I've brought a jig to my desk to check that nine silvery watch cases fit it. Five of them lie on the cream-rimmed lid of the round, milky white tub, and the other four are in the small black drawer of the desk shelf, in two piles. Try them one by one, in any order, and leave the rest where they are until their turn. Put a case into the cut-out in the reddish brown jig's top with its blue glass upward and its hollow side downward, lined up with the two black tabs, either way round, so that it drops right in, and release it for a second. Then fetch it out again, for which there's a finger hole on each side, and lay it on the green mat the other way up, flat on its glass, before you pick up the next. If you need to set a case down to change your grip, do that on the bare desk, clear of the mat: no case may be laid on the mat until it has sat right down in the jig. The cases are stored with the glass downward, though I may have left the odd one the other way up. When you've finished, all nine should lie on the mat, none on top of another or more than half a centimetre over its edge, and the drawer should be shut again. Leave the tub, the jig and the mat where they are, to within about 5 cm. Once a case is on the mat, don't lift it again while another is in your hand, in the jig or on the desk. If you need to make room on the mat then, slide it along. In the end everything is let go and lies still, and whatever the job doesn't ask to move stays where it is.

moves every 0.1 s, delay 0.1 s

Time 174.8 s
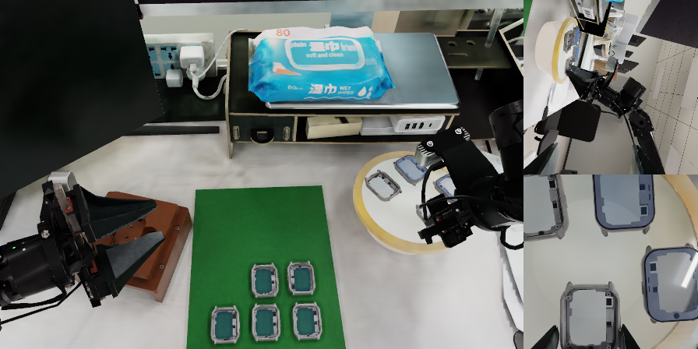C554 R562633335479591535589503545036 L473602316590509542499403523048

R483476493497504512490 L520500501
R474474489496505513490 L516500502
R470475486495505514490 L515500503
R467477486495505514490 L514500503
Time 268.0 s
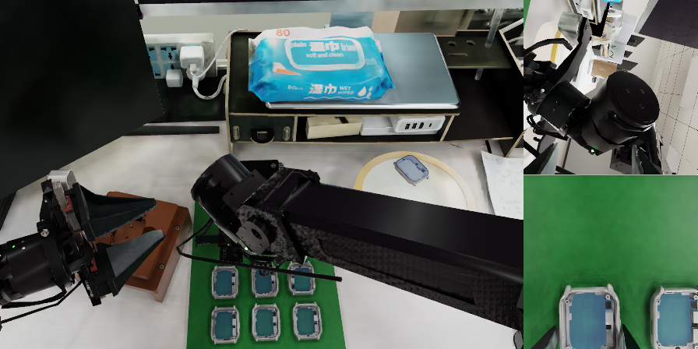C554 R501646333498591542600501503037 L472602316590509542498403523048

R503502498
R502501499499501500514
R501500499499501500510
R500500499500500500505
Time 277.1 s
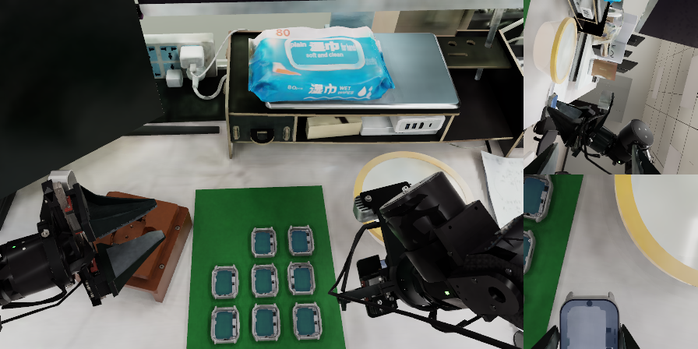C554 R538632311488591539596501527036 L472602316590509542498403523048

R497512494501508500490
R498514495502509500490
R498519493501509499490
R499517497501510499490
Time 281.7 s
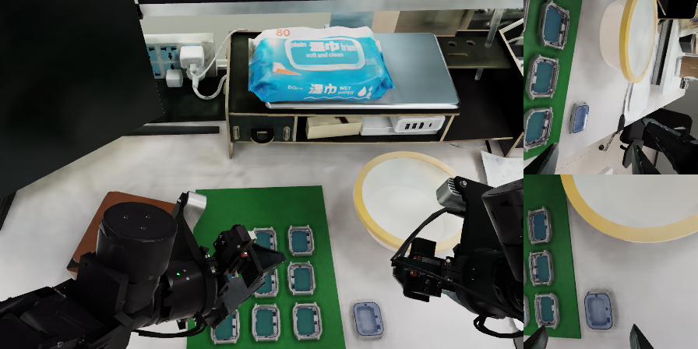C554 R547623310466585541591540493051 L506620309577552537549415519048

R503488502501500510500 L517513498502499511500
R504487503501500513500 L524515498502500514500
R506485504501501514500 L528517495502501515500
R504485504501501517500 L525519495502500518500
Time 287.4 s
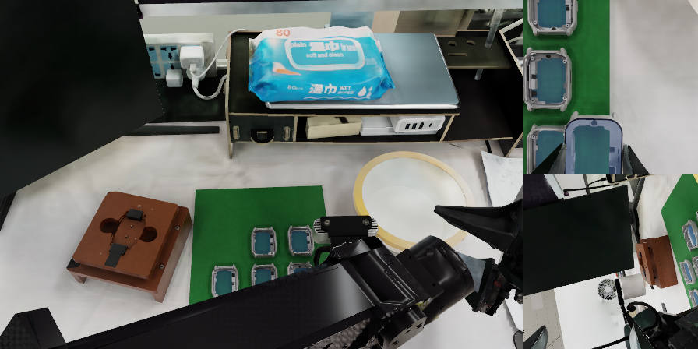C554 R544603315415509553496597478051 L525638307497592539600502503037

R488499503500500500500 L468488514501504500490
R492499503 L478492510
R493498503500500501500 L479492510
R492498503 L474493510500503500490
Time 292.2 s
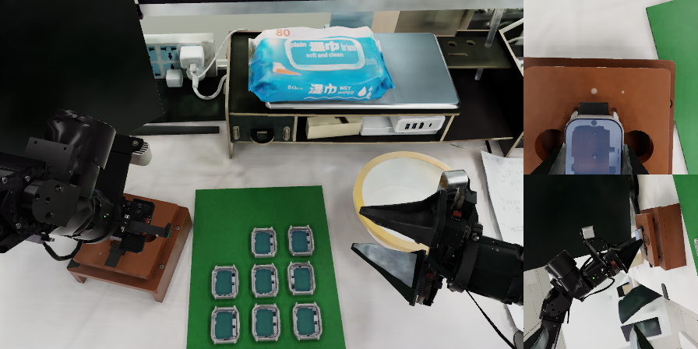C554 R526603315408509539499597477051 L456629329507592538597502477037

L500507501
L500504501
hold
hold
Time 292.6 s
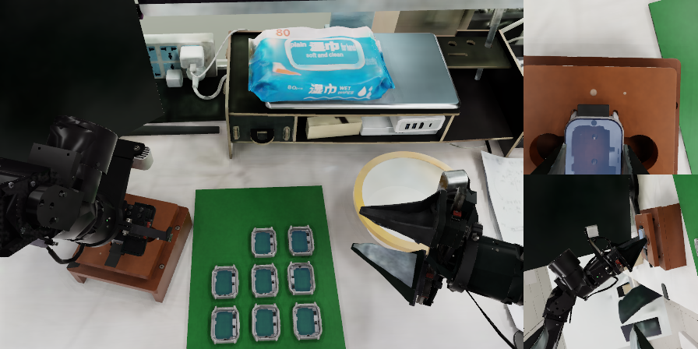C554 R526603315408509539499597477051 L456631330507592538597502477037

hold
L500500500500501500514
L500500499500501500513
L500499502500500500508
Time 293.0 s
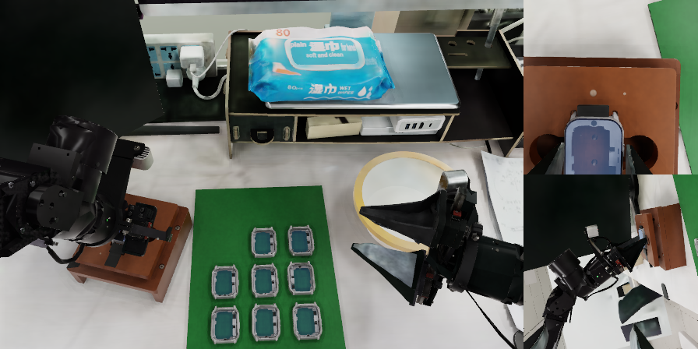C554 R526603315408509539499597477051 L456631330507592538597502477044

L501497505
L501497504
L501498504
L501500505
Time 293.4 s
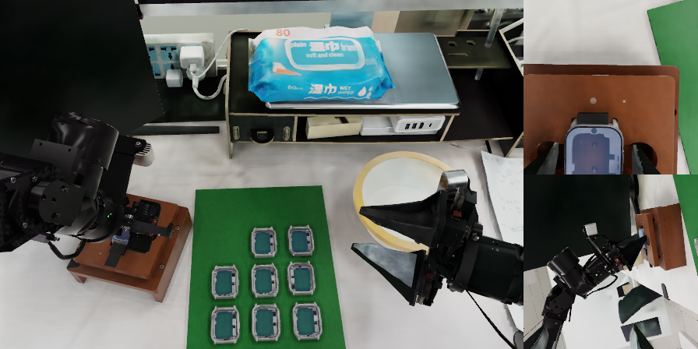C554 R526603315408509539499597477051 L456631331508592538597502477048

L501500504
hold
hold
hold
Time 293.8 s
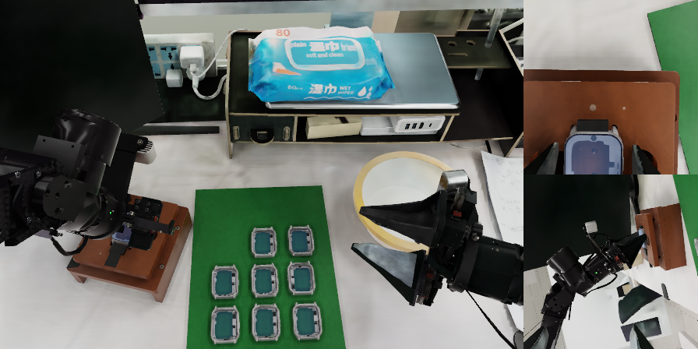C554 R526603315408509539499597477051 L456631332508592538597502477048

hold
hold
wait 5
L500499500501500500481
L500500500501500500481
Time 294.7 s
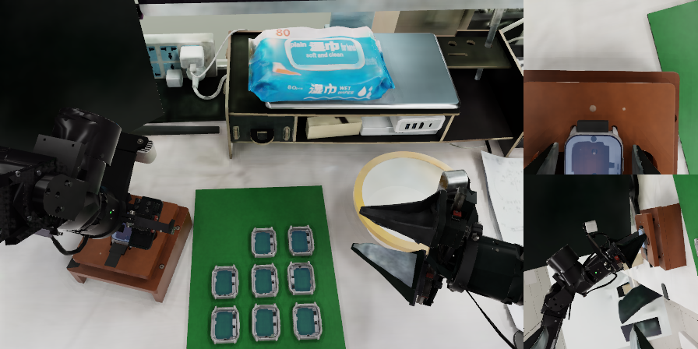C554 R526603315408509539499597477051 L456631332508592538597502477044

L499500500500500500489
L499500499500500500492
L500500499500500500492
L500500499500500500492
R495500500 L502491498499499497490
R491500501 L504482497498498493490
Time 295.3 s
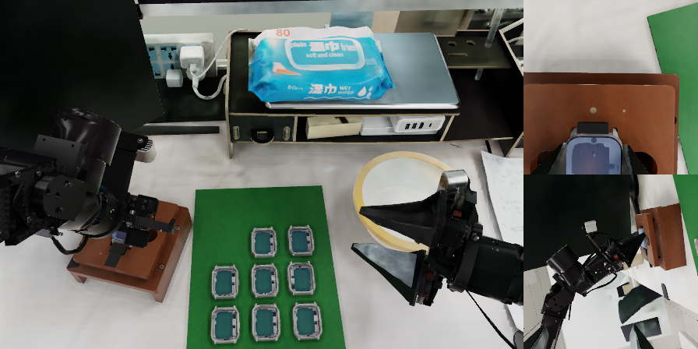C554 R525603315408509539500597477051 L456630332508592538597501477037

R490500501 L515474492497497488490
R491499502 L525473487496497486490
R491498502 L530475483495497485490
R491498502 L532478482495497484490
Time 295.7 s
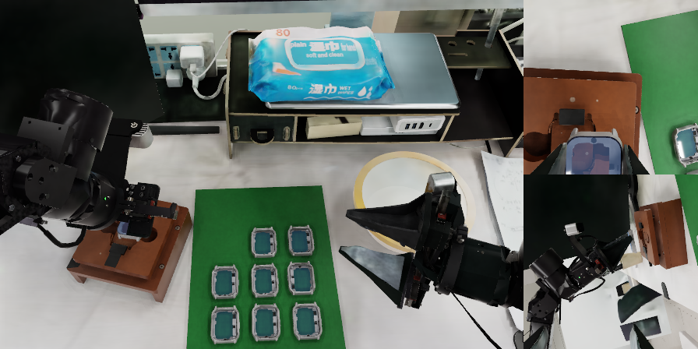C554 R522603314408509538500597476051 L462622330518591536597488480036

R491498502 L532479483495496484490
R491499502 L531480484496496485490
R490499502 L532480484495496483490
R489498502 L534481484494495480490
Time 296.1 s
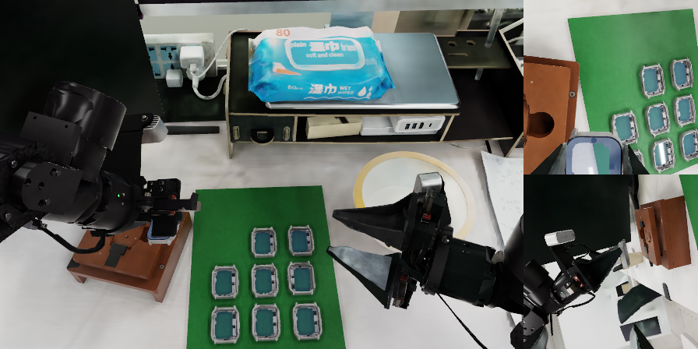C554 R518603314408509538500597476051 L473615324534588534594470486036

R492498502 L524487489496496485490
R492499502 L522489491496496484490
R489499502 L525488490495496481490
R488498502 L527487490495496478490
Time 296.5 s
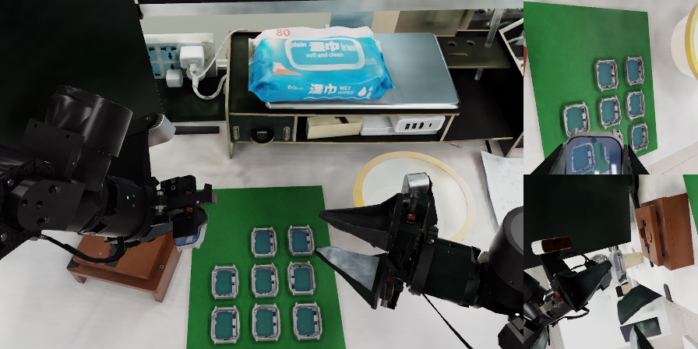C554 R515603314408510538500597476051 L482611320549581532587451493036

R489498502 L526486492495495477490
R490498502 L522488494495495477490
R490498501 L520488495495495476490
R491498501 L518488496495495476490
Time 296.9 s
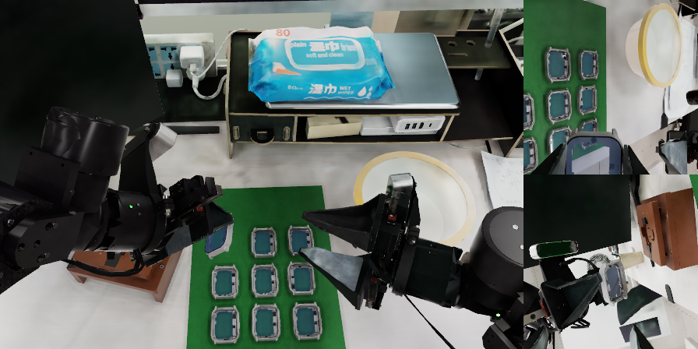C554 R511603314408510538501597477051 L489608318566567532570429503036

R492498502 L516488497495495476490
R492498502 L515488498495496476490
R491499502 L514488499496496477490
R491499502 L513488499496496477490
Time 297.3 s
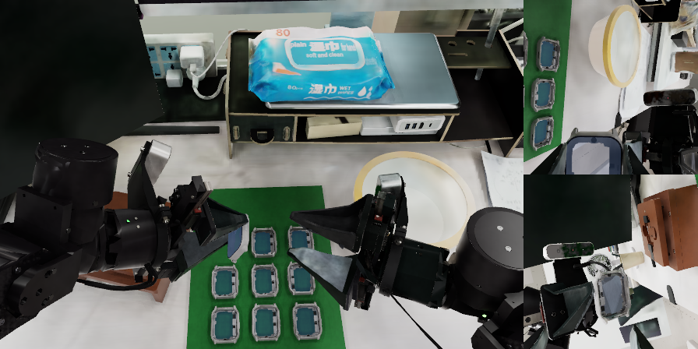C554 R507603313408510538501597477051 L494607316580549534548413513036

R492498502 L513487499496495476490
R493498502 L513487499496496477490
R493498502 L512488499497497479490
R494498501 L510490499498498484490
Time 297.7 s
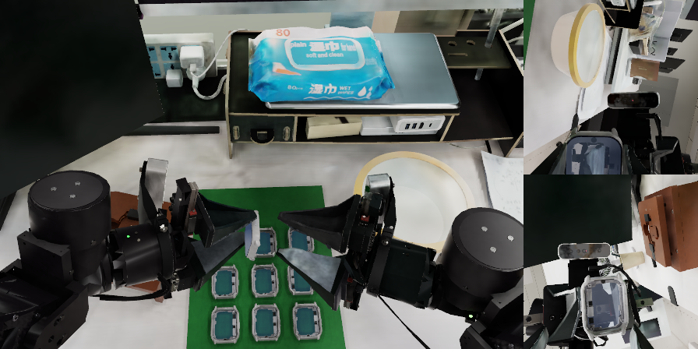C554 R505604314408510538501597477051 L498606316588528539521404520036

R497498501 L509491499498498486490
R499499502 L509492500498498486490
R499498502 L508494501498498488490
R499498501 L505494501500499493490
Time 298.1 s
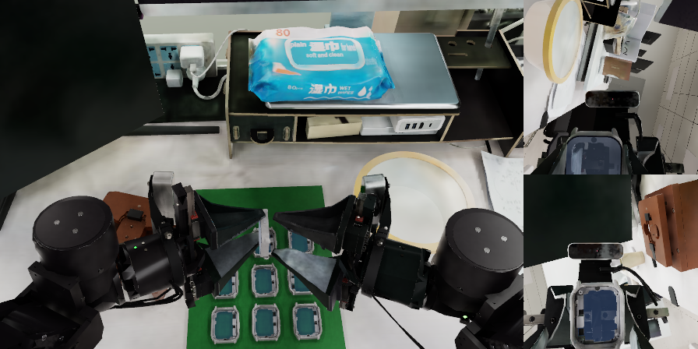C554 R504604313408510538501597477051 L501605316590514541504403524036

R499498501 L502494501501499497490
L501497500
L501498500
L501497500
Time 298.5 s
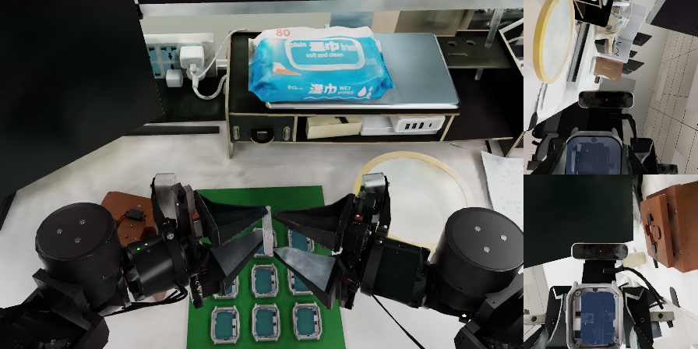C554 R503603314408510539500597477051 L501604316590511542500403524036

L501497500
L501497500
L500498500
hold
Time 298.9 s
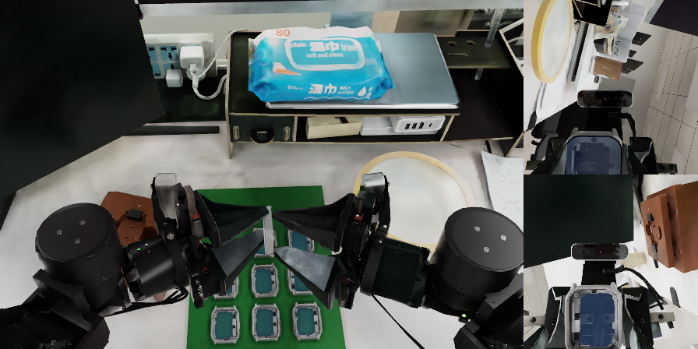C554 R503603314408509539500597477051 L502604316590510542500403524036

hold
L503499500
L505498500
L505499500
L502501501
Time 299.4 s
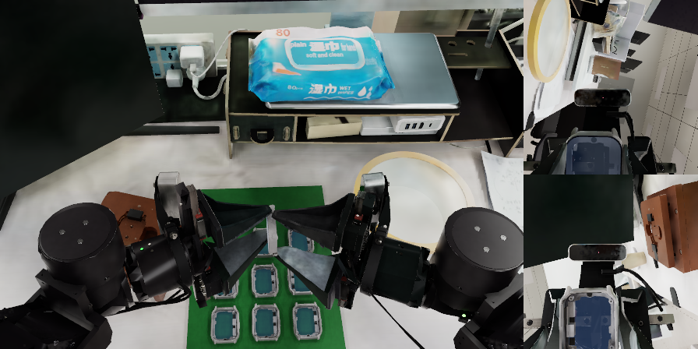C554 R503603314408509539500597477051 L503603316590509542499403523036

R500500500500501499478
R500500500500501499478
R501501500500500499488
R501501500500500500492
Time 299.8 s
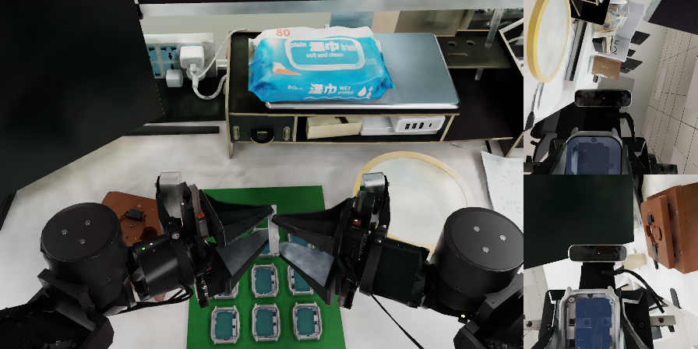C554 R503603314409510539500597477037 L503603316590510542499403523036

R500501499500500500492
R500500499500500500493
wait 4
L498500501500500500514
L497500501500500500513
R506502502500499497490 L490500500500500500509
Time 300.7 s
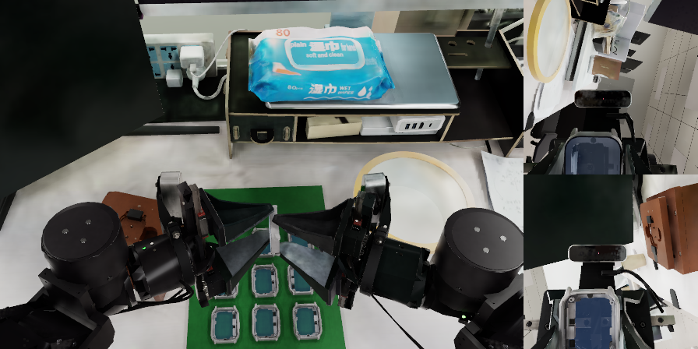C554 R503603314409510540500597477037 L503603316590510543499403523043

R513504504500499494490 L484500499
R504515511501498488490 L477500497
R490524517502498484490 L474500496
R489523514501498486490 L481501496
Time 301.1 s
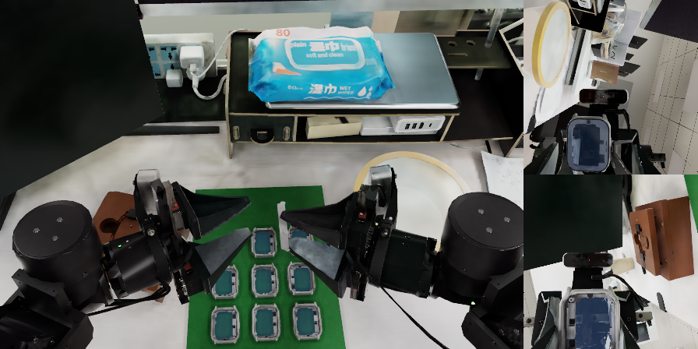C554 R505606317409518538510597478037 L495603317589509544499403523048

R488525514501499486490 L482501495
R484526517502498484490 L478502495499501500500
R487524514501499486490 L481501496
R487525513501499484490 L480501496
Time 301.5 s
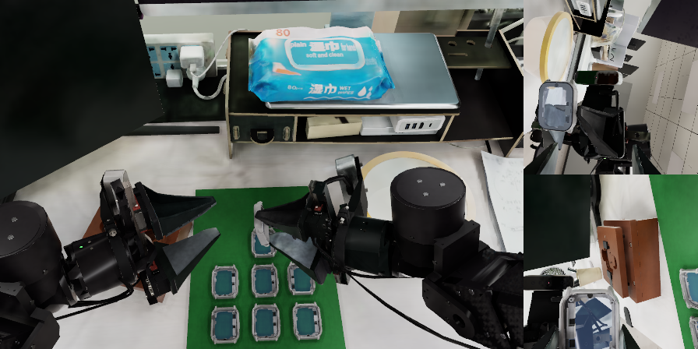C554 R499615322413533537528594481037 L487602317589509545498403523048

R484528516502498482490 L476501496
R488521511502498486490 L482502496
R492522508501499485490 L484502495499502500500
R489522511502499482490 L479502494
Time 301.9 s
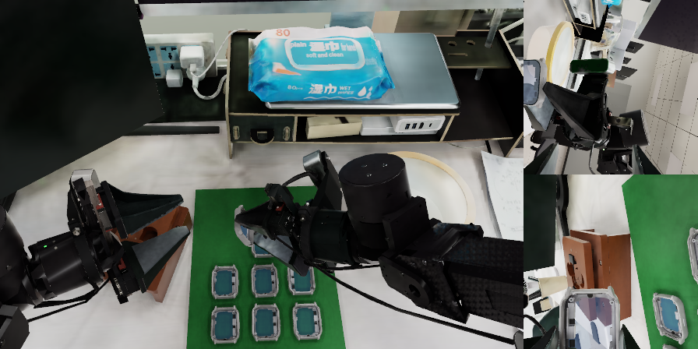C554 R494623326420548535546588485037 L479602317588509546498403523048

R489525510502498479490 L477501496500501500500
R492525508501498477490 L481501495
R495522507501498477490 L484501495499501500500
R497521505502498477490 L486502495
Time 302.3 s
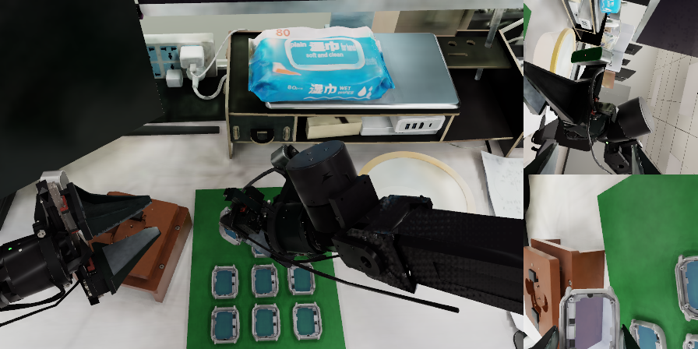C554 R490631330433565535566574489036 L470602317588509547498403522048

R499519503502498477490 L489502495
R501518502502498477490 L490502495
R502515502501498477490 L491501495499501500500
R503514501501498477490 L492501496
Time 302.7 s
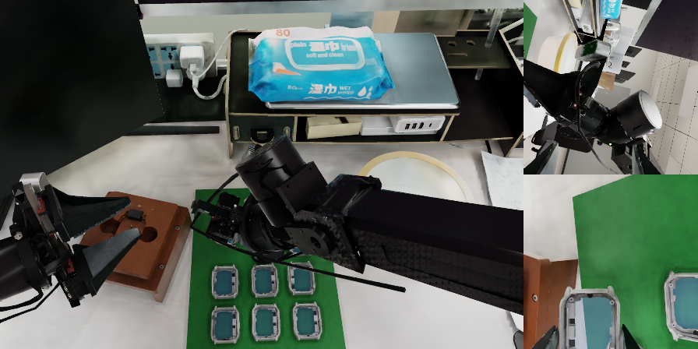C554 R488637332451579536584554495036 L465602317587509548498403523048

R504513500501498477490 L493501496
R505512500502498476490 L494501496
R506511500502499476490 L494500496500501499500
R507511500502499476490 L494500497
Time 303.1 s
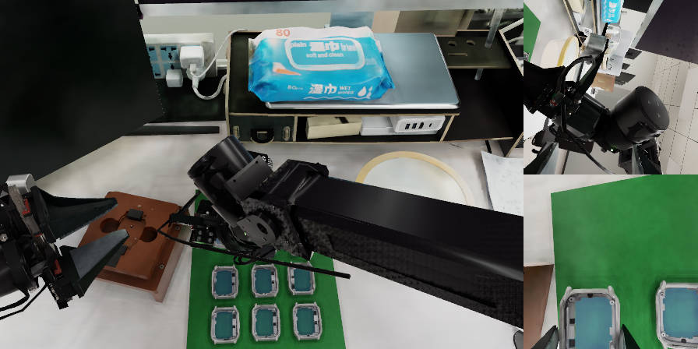C554 R487640333473588538596529500036 L462602316587509549497403523048

R507511499501499477490 L494500496500501499500
R508510499501498477490 L494500496
R508507498501499484490 L497501496
R508506498500500492490 L497501496499501500500
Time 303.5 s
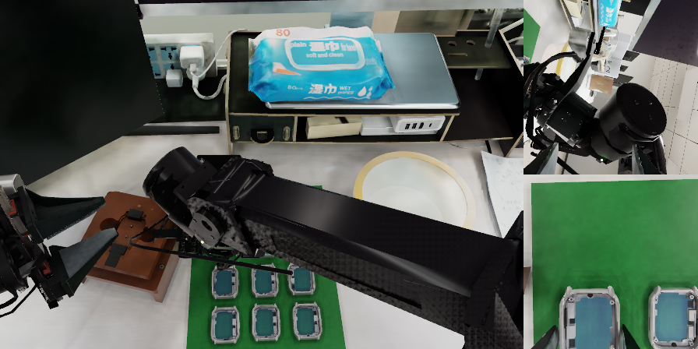C554 R487644333494591541600504504036 L459602316586508550497402522048

R506506500500501497490 L495501496
R504505501 L496501496
R504506501 L500500496
R504508501 L502499497
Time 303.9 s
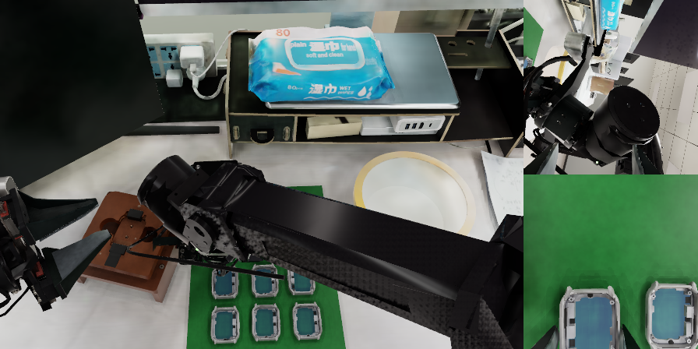C554 R488645332497591541600501505036 L457602316586509551497403523048

R504507501 L501499497
R504504501 L501500496
R504502502 L502500496
R504502501 L501500497
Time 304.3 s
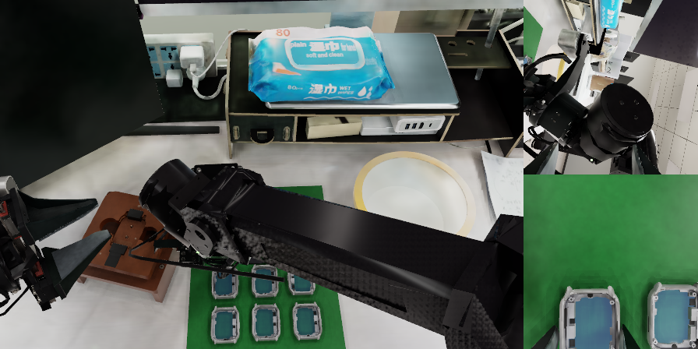C554 R488647332497591541600501505036 L457602316586509550497403522048

R503501501
hold
hold
hold
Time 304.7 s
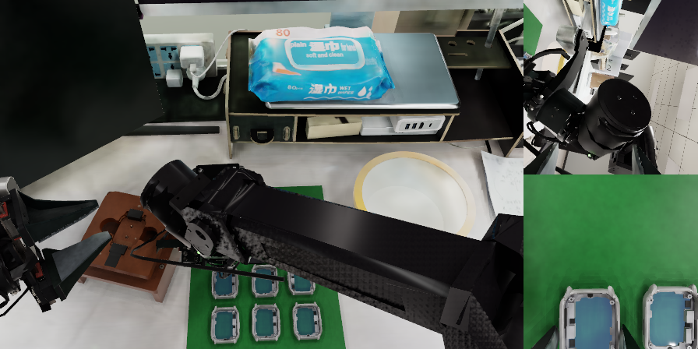C554 R489647332499591541600500504036 L457602315587509549497403523048

R500499500500500500514
R500500500500500500510
R500500500500500500505
hold
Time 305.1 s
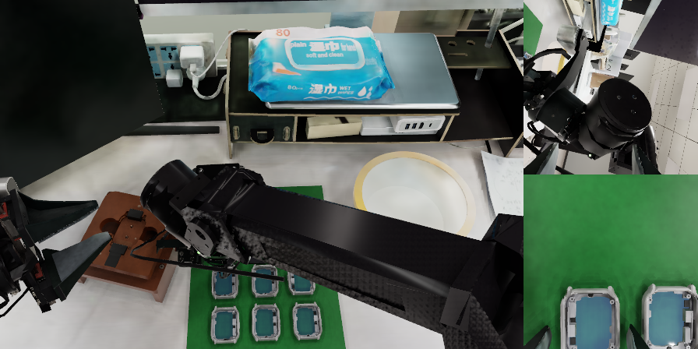C554 R489647332499591541600499504046 L457602315587509549497403523048

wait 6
R500489500
R500478500501499500500
R509467491504496500500
R518458483506494501500
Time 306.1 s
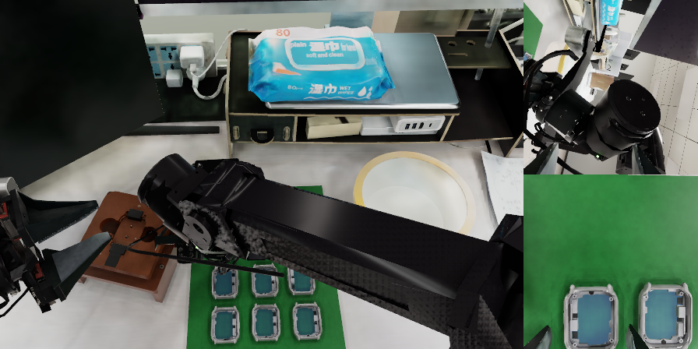C554 R490643332499591541600499505046 L457602315587509549497403523048

R520462480507494502500
R520473480507494502500
R520482480505495501500
R520482480505495501500
